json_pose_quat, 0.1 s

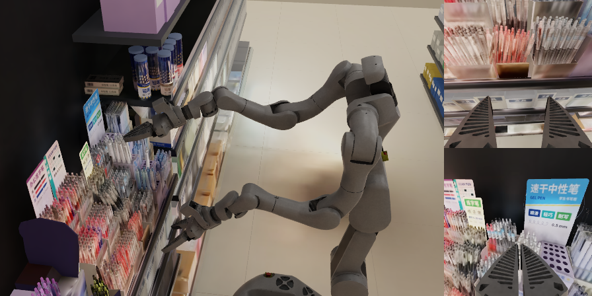R 721 41 350, 87 34 -35, 37 -93 2, 5. L 524 224 24, 76 -1 -65, -2 -100 -1, 119. Base. Camera 89 1535 1385, 14 -81 -56, -99 -17 0
{"right": {"position": [0.721, 0.041, 0.350], "rotation": [0.102, -0.804, -0.161, -0.563], "gripper": 0.005}, "left": {"position": [0.524, 0.224, 0.024], "rotation": [0.001, 0.909, -0.010, 0.417], "gripper": 0.119}, "base": [0.000, 0.000, 0.000]}

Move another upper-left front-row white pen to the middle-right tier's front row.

{"right": {"position": [0.720, 0.041, 0.354], "gripper": 0.000}}
